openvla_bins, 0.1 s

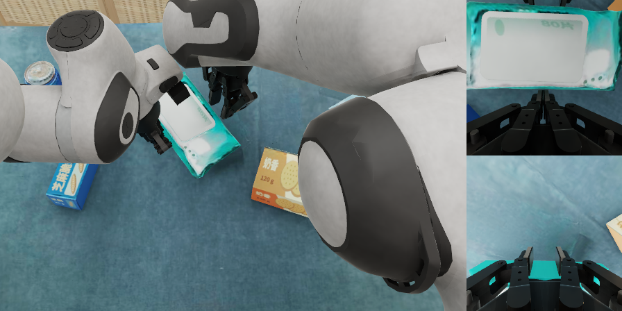R -21 -94 922, -17 57 80, 59 71 -38, 30. L -130 -28 892, 16 36 92, 59 71 -38, 1. Camera 845, 0 -47 -88

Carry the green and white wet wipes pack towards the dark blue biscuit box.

124 139 122 128 135 138 91 122 135 124 128 133 139 0
